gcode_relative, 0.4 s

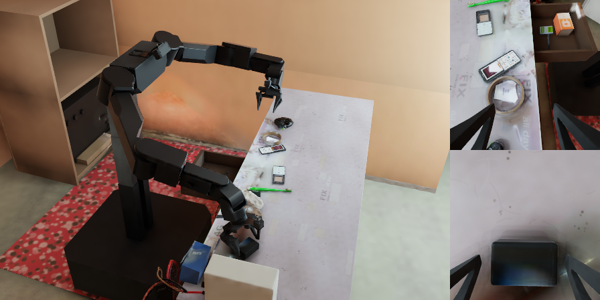R 600 -463 30, 39 -17 -90, -40 -91 0, 97. L 460 264 132, -1 -71 -70, -100 1 0, 68. Camera 900 -1533 1167, -28 78 -56, 94 33 0

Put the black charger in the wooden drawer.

T1 G91 G1 X0.4 Y0.4 Z-4.9 A0.0 B0.0 C0.0 S97.7
T2 G91 G1 X0.0 Y0.0 Z0.0 A0.0 B0.0 C0.0 S68.3
